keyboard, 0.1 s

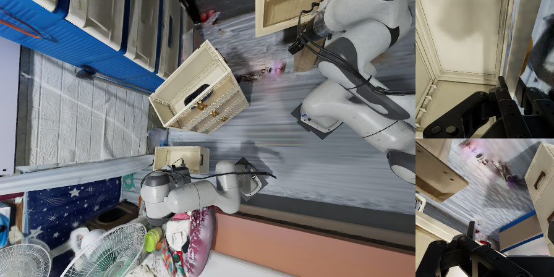R 113 689 431, -31 89 34, -72 1 -69, 88. L -768 1089 -220, -48 88 -3, 2 -2 -100, 15. Camera 1372, -39 92 5, 92 39 0

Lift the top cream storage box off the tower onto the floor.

L> d1 w1 x15
